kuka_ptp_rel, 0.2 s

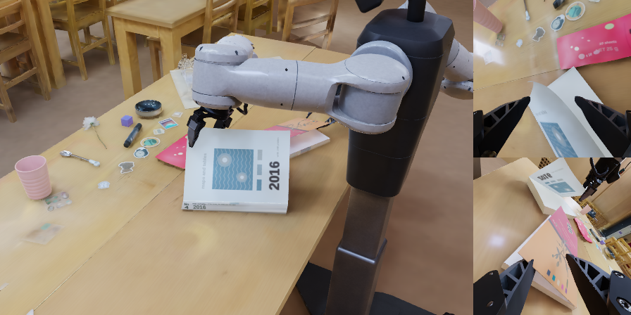R joints -136 -56 123 -107 1 -44 62, 237 -285 58, 44 75 -50, 82 -10 57, 47. L joints -7 -67 19 -97 -160 28 83, 440 84 135, 27 24 -93, -21 -93 -30, 82. Camera -125 1014 829, 37 -74 -57, -89 -45 0

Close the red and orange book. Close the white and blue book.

R: PTP_REL {A1 -0.14, A2 -0.76, A3 0.08, A4 1.05, A5 -0.90, A6 -2.03, A7 -0.25}
R: GRIP(45.8)
L: PTP_REL {A1 -1.76, A2 -5.55, A3 6.08, A4 4.62, A5 -0.35, A6 1.96, A7 -5.63}
